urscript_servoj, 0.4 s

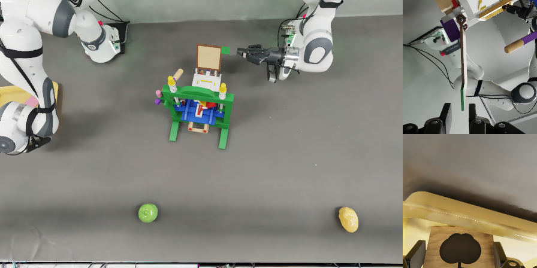R joints 27 44 -48 -118 0 120 -48, 394 -780 36, -59 -32 -74, 48 -87 0, 72. L joints 9 0 -29 -169 -100 92 15, 188 167 221, -18 -98 -1, 89 -16 42, 20. Camera 827 39 1061, -32 -4 -95, 0 100 -4
servoj([0.4650, 0.7709, -0.8299, -2.0552, 0.0085, 2.0935, -0.8334]) # right
rq_move(40) # right
servoj([0.1613, 0.0076, -0.5095, -2.9489, -1.7481, 1.6044, 0.2601]) # left
rq_move(196) # left

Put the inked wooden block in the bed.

servoj([0.4942, 0.7420, -0.8625, -2.0632, -0.0008, 2.0671, -0.8404]) # right
rq_move(159) # right
rq_move(194) # left
